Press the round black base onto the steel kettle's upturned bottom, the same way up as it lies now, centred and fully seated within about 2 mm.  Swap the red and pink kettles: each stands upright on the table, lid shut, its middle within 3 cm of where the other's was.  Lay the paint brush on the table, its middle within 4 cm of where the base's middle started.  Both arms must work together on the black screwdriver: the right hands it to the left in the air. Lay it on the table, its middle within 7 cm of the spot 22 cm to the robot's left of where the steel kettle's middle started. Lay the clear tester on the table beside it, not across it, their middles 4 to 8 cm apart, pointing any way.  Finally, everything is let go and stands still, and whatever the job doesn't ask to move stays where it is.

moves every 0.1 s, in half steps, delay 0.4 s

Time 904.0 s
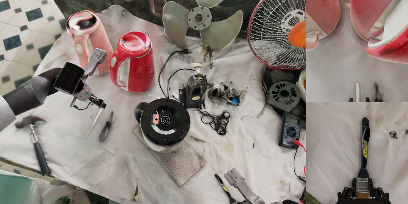C565 R571726252492598516587499550024e619606202 L442707345507598516594499465027e387614280

R501444502
R512434536502494499490
R520438565502488499490
R523462583504484501490
R528486584504484499490
R525496580504486499490
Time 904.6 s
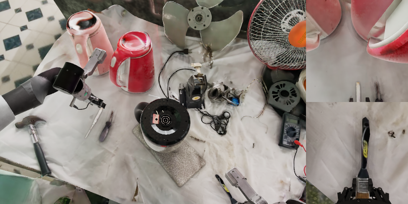C565 R571719252491599514586500551024e619604200 L442707345507598516594500465027e387614280

R513494553504492499490
R514496550502492499490
R517498562500486500490
R524496578502484499490
R514494550502492501490
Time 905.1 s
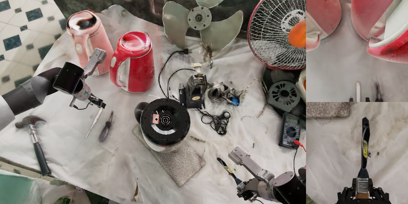C565 R576713269489598514578500562024e619605204 L442707345507598516594500465027e387614280

R514498550502492501490
R517504560500486500490
R519504569502486499490
R512500542502492499490
R508516521
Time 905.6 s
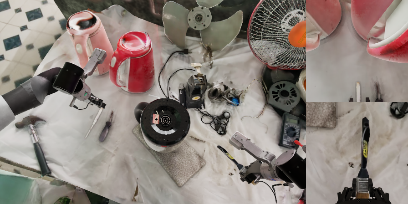C565 R580713282488598513571500570024e619609212 L442707345506598516594500465027e387614280

R503530510
R502534506500498500490
R501528504
R501520504e494518502
R502516501e496516499
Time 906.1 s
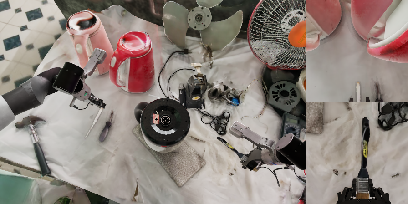C565 R583716292487598512566499575024e617613219 L442707345506598516594500465027e387614280

R500514500
R500514500
R501514502
R501512502
R501512502
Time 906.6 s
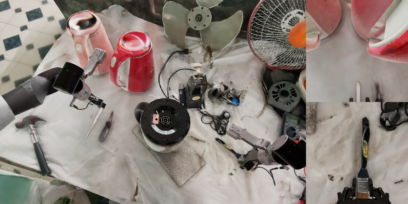C565 R583722293487598512565499576024e616616221 L442707345506598516594500465027e387614280

R501506502
hold
hold
hold
R502500499500500500521
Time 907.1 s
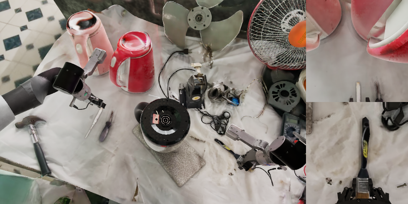C565 R583725293487598512565500576024e616618222 L442707345506598516594500465027e387614280

R502500499500500500521
R502500499500500500518
R500500500500500500505
hold
hold
hold
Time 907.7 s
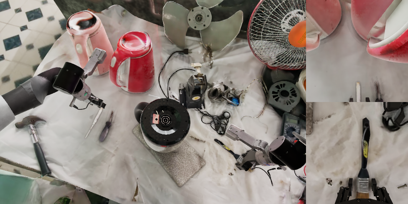C565 R583725293487598512565500576041e616618222 L442707345506598516594500465027e387614280

R500472500
R500444500
R501412504
R502394506
R502402508
R502418508
R502456506
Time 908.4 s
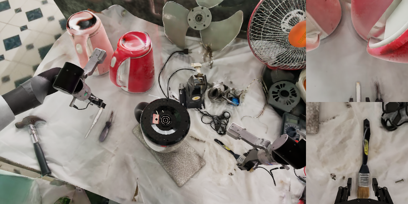C565 R583718292487599511565500576043e617615221 L442707345506598516594500465027e387614280

R502484506
hold
hold
hold
hold
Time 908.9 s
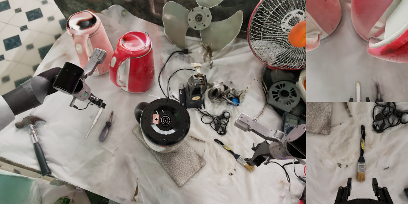C565 R583701293487598512565500576043e619608216 L442707345506598516594500465027e387614280

hold
hold
hold
hold
hold
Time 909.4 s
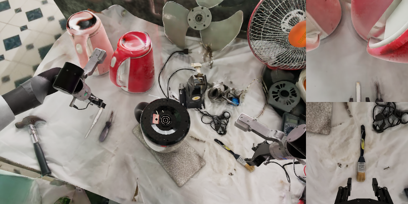C565 R583700293487598512565500576043e619608216 L442707345506598516594500465027e387614280

hold
hold
hold
hold
hold
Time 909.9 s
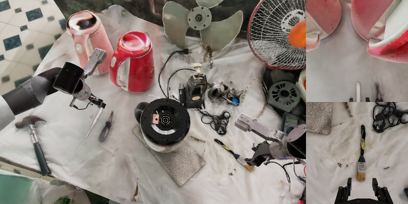C565 R583700293487598512565500576043e619608216 L442707345506598516594500465027e387614280

done
